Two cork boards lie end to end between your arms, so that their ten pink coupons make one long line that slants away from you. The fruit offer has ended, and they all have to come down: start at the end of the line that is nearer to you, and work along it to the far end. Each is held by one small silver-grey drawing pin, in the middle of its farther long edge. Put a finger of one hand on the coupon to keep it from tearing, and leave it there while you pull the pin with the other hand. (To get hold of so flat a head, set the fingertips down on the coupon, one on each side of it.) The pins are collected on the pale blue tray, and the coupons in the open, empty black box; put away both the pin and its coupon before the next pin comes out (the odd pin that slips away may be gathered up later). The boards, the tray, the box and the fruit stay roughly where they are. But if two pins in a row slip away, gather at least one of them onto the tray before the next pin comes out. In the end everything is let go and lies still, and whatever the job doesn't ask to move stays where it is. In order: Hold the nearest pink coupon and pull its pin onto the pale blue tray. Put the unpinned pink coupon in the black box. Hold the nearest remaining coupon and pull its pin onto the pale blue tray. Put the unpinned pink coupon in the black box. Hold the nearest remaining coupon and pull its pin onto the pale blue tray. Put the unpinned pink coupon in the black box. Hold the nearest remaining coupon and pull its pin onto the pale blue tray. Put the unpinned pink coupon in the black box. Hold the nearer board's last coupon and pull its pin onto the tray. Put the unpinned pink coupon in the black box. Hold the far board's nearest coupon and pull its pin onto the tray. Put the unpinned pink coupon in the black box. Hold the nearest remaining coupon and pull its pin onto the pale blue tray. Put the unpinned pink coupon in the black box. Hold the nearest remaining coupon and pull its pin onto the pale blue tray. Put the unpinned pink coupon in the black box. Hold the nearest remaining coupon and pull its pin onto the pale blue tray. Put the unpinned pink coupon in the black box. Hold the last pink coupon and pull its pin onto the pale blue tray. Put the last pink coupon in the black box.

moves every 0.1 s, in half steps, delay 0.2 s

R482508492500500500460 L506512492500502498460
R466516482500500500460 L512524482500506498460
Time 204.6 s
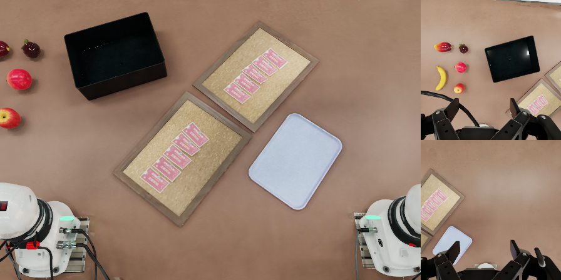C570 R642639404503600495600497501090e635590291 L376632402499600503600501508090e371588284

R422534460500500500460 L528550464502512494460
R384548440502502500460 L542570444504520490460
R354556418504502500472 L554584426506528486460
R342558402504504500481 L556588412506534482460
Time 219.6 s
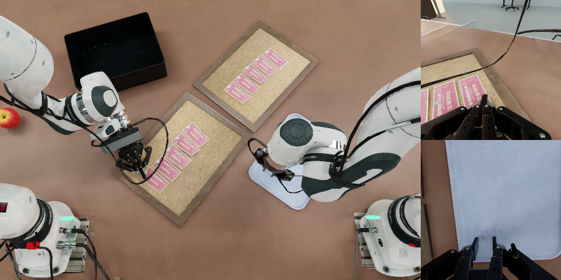C570 R543753312500600500577501436029e608595294 L442756308536559428410502457000e381607324

R342486554 L498520504
R332508550492502500500 L498520504
R328532548488502498500 L498520504
R344554546488502498500 L498520504
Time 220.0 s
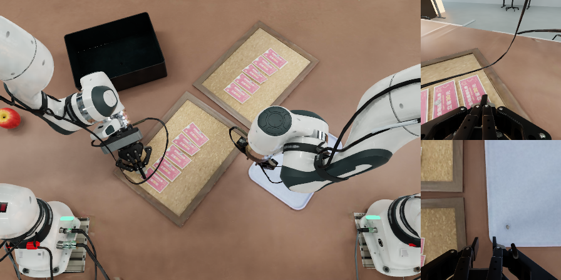C570 R525743321499600505578504438029e606597295 L442756308536559428410502457000e381607324

R360568546488502496500 L498520504
R398576538490504496500 L498520504
R426574530492504498500 L498520504
R456562520494502498500 L498520504
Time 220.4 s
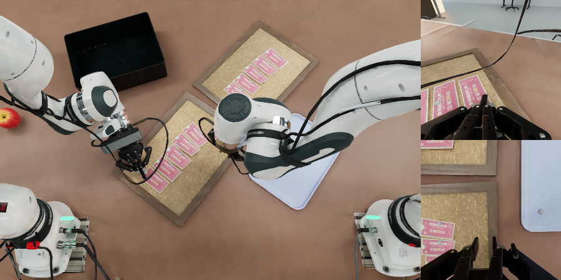C570 R507744326499600503578503438029e598603302 L442756308536559428410502457000e381607324

R476546514 L498520504
R486546510 L498520504
R490552510 L498520504
R490560508 L498520504
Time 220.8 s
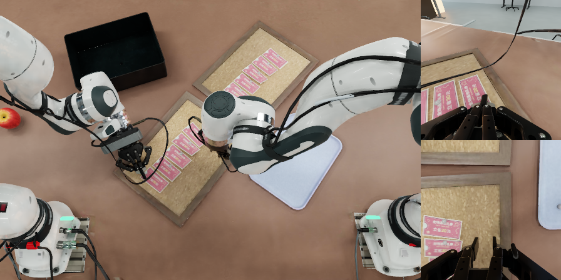C570 R501749328499600501578501438029e592609307 L442756308536559428410502457000e381607324

R490566508 L498520504
R486564508 L498520504
R484560508 L498520504
R482554510 L498520504
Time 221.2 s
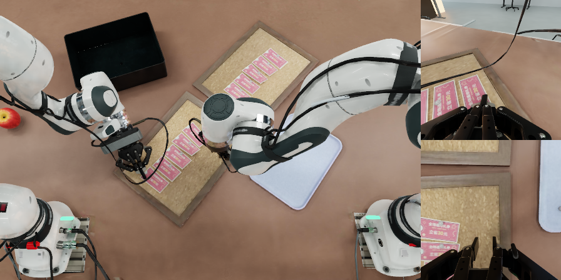C570 R502752328500600501578500438029e591610308 L442756308536559428410502457000e381607324

R484548508 L498520504
R484544508 L498520504
R484540508 L498520504
R484538508 L498520504
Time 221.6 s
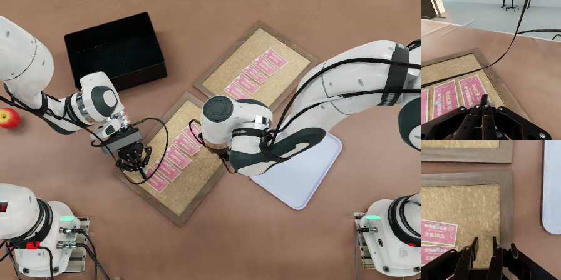C570 R502755328501600501578500438029e589612309 L442756308536559428410502457000e381607324

R486538508 L498520504
R486538508 L498520504
R488538506 L498520504
R492532502 L498520504
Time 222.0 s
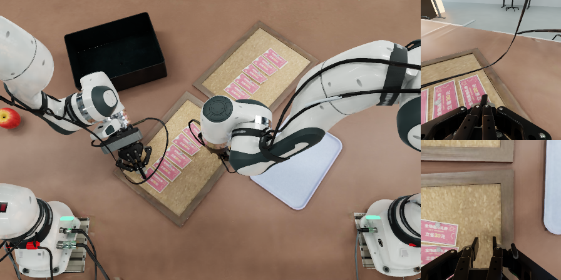C570 R501755328500600501578501438029e589612309 L442756308536559428410502457000e381607324

R496522500 L498520504
R498508498 L498520504
R502508496 L498520504
R504508496 L498520504
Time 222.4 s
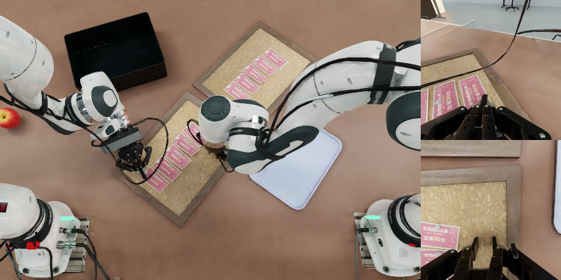C570 R499759329499600500578500437029e587615311 L442756308536559428410502457000e381607324

R504508496 L498520504
R504508496 L498520504
R504508496 L498520504
R504508496 L498520504
R504508496 L498520504
R504508496 L498520504
R504508496 L498520504
R504508496 L502514500
R504508496 L504510496
R504508496 L512510490
R504508496 L518510484e486512518
R504508496 L528510476e484516520
R504508496 L534512468
R504508496 L532512464
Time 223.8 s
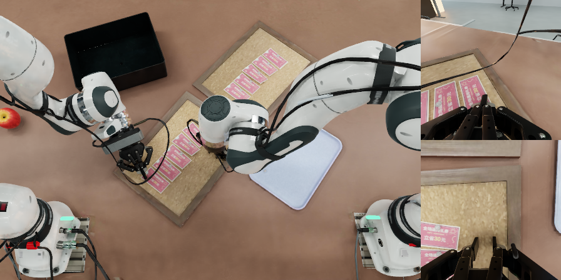C570 R499759329499600500578500437029e587615311 L444756308535560428410502457000e381607325

R504508496 L530512462
R504508496 L528512462e490520524
R504508496 L526512464498498504500e486522526
R504508496 L520512468
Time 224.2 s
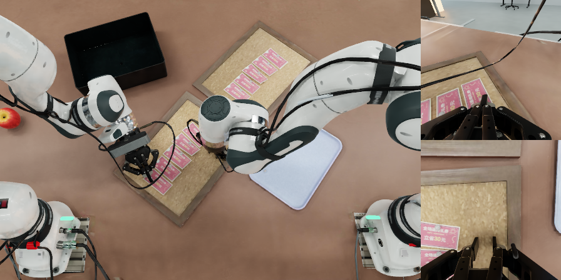C570 R499759329499600500578500437029e587615311 L449756305535560428409502458000e379608326

R504508496 L510512474
R504508496 L502512480
R504508496 L498512482e488516518
R504508496 L498512482e490514516
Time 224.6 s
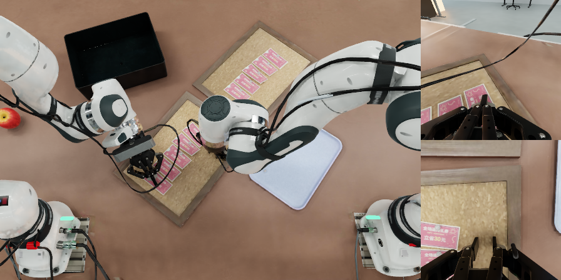C570 R499759329499600500578500437029e587615311 L451756303536560429410502456000e378609328

R504508496 L498512482
R504508496 L498512482
R504508496 L498512484
R504508496 L498512484
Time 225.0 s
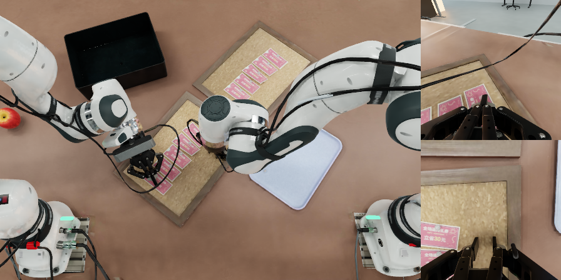C570 R499759329499600500578500437029e587615311 L452756303536560428410502457000e377610329

R504508496 L498510484
R504508496 L498510484
R504508496 L498512484
R504508496 L498512484
R504508496 L498512484
R504508496 L498512484
R504508496 L498512484
R504508496 L498512484
R504508496 L498502492
R504508496 L500494500
R504508496 L498484502
R504508496 L494474504e478488488
R504508496 L480472514e468486486
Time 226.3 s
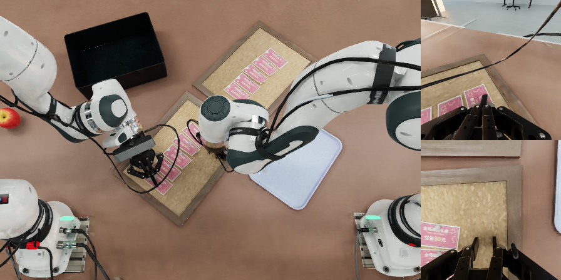C570 R499759329499600500578500437029e587615311 L452756303536560428410502457000e375610329

R504508496 L466474524
R504508496 L444482532496500504500
R504508496 L432488538496500506500
R504508496 L436490536496502506500
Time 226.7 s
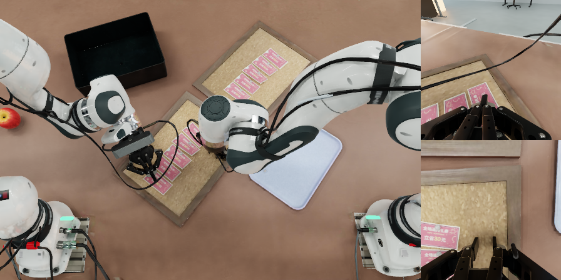C570 R499759329499600500578500437029e587615311 L450754306537560429410503456000e372610329

R504508496 L444490532498502506500e470492490
R504508496 L464494520498504504500e474500498
R504508496 L480498508
R504508496 L492502498494502504500
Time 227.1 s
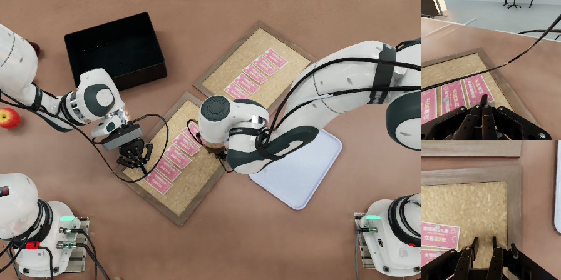C570 R499759329499600500578500437029e587615311 L441755312536561430410502456000e367610328

R504508496 L500508490494502504500
R504508496 L502510490494502502500
R504508496 L502514494494502502500e484526524
R504508496 L502514496e482526524
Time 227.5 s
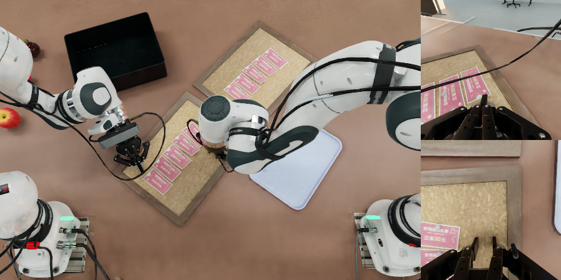C570 R499759329499600500578501437029e587615311 L440755313536561429410502456000e365610329

R504508496 L504510500
R504508496 L506506500
R504508496 L506506500
R504508496 L506506500
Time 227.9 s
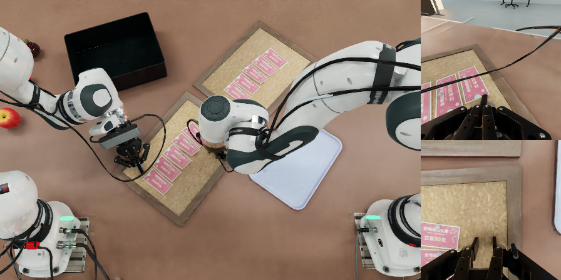C570 R499759329499600500578501437029e587615311 L440757312535561429410502457000e363612331

R504508496 L506506500e488516514
R504508496 L508506496e486518514
R504508496 L512506494
R504508496 L518506486
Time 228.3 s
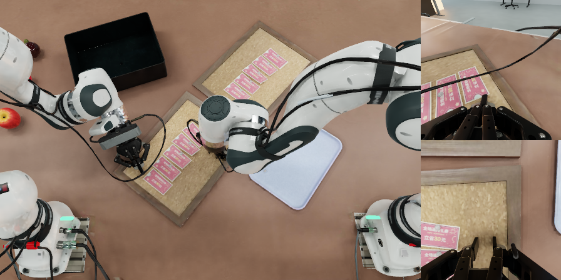C570 R499759329499600500578501437029e587615311 L440757312535561428410501457000e363613331

R504508496 L524506480
R504508496 L528506474
R504508496 L530506468
R504508496 L500500500500500500500
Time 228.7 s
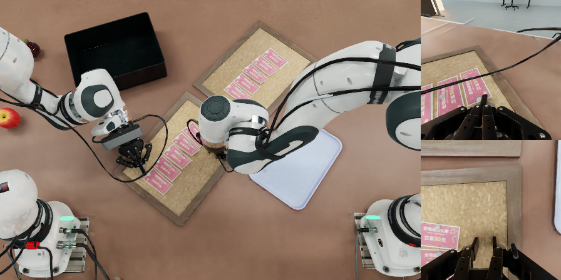C570 R499759329499600500578501437029e587615311 L442757311535560428410501457000e361614332

R504508496 L500500500
R504508496 L492500502
R504508496 L492500502
R504508496 L494500500
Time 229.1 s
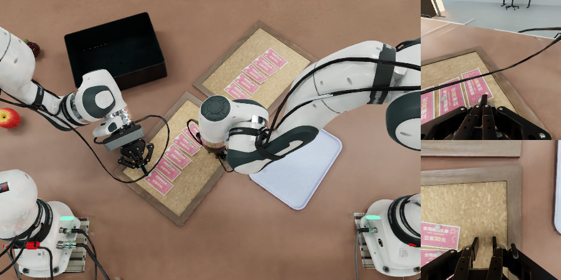C570 R499759329499600500578501437029e587615311 L443757311536560428410502457000e361615333

R504508496 L496500500
R504508496 L498500496
R504508496 L502500492
R504508496 L508500488
R504508496 L512500484e496508506
R504508496 L518500480e496508508
R504508496 L520500476
R504508496 L518500474
R504508496 L512500474
R504508496 L508500474
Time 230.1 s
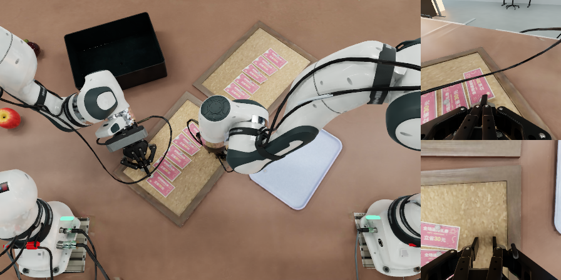C570 R499759329499600500578501437029e587615311 L446756310536560429410503457000e361616334

R504508496 L506500476
R504508496 L502500478
R504508496 L500500480
R504508496 L498500480
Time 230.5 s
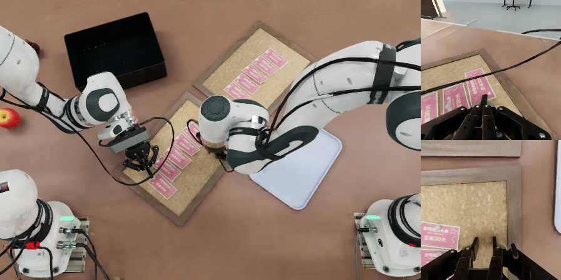C570 R499759329499600500578501437029e587615311 L448756309537560428410503456000e361617334

R504508496 L498500482
R504508496 L498500484
R504508496 L498500490
R504508496 L498500496
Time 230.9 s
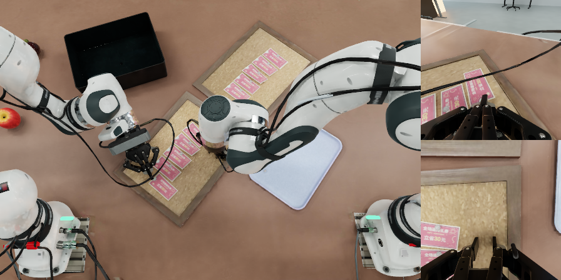C570 R499759329499600500578501437029e587615311 L448756307536559428410502456000e361617335

R504508496
R504508496
R504508496
R504508496
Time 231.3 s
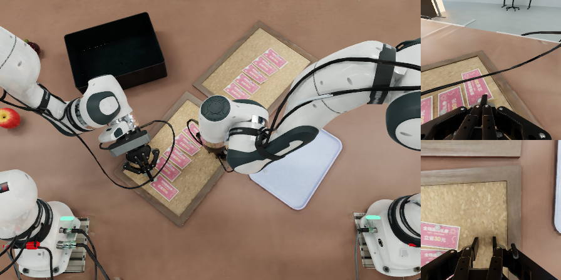C570 R499759329499600500578501437029e587615311 L448756306536559428410501457000e361617334

R504508496
R504508496
R504508496
R504508496
R504508496
R504508496 L494496502
R504508496 L492494502
R504508496 L494480500
R504508496 L494468496
R504508496 L496464494502498504540
R504508496 L494464494506494506540
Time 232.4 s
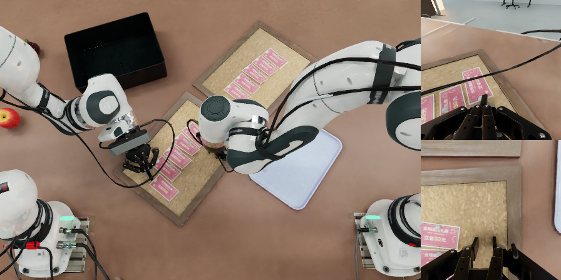C570 R499759329499600500578501437029e587615311 L448756307535561429410502457000e362615333

R504508496 L500462488518486514540
R504508496 L504460486528480522540
R504508496 L516470472540474532534
R504508496 L520484462548472542521
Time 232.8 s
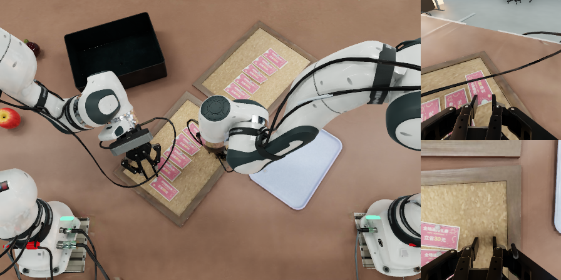C570 R499759329499600500578501437029e587615311 L450752307534565433411501455036e364610328

R504508496 L522498460556470548507
R504508496 L524508464560470552500
R504508496 L526510474560470552500
R504508496 L534504484562470548500
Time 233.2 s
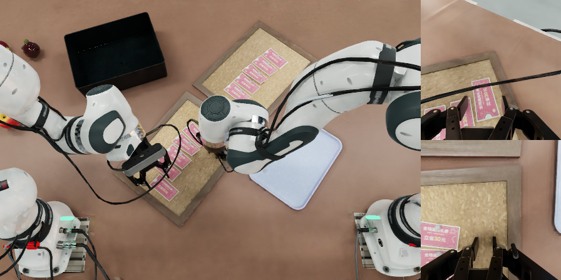C570 R499759329499600500578501437029e587615311 L456749300527586457420495440063e377596308

R504508496 L536496496558472540500
R504508496 L534494502552472536500e544492426
R504508496 L526496502542474528500e528500468
R504508496 L522500502532478522500e522506494
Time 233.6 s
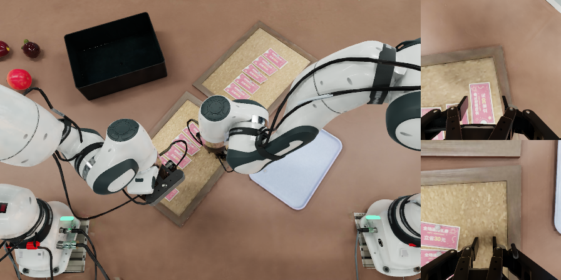C570 R499759329499600500578501437029e587615311 L460750296509598485428496430063e390591289

R504508496 L518502502522482516500
R504508496 L512502504512488512500
R504508496 L508502506504494506500
R504508496 L502504510500496504500
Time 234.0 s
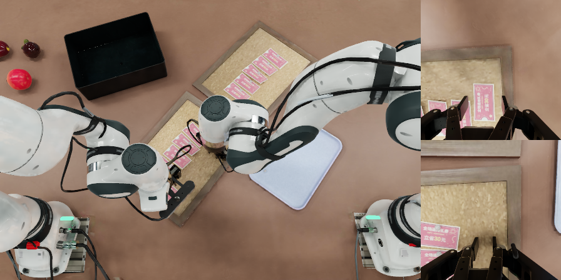C570 R499759329499600500578501437029e587615311 L462749295502600500435501424063e393591285

R504508496 L498506512
R504508496 L498506510
R504508496 L500506504
R504508496 L502506498
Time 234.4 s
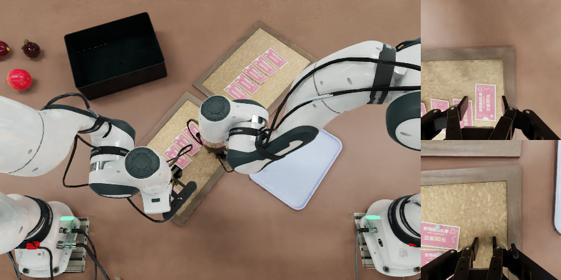C570 R499759329499600500578501437029e587615311 L462749296501600501436502423063e393591285

R504508496 L504506494
R504508496 L504506492
R504508496 L502506494
R504508496 L502506496
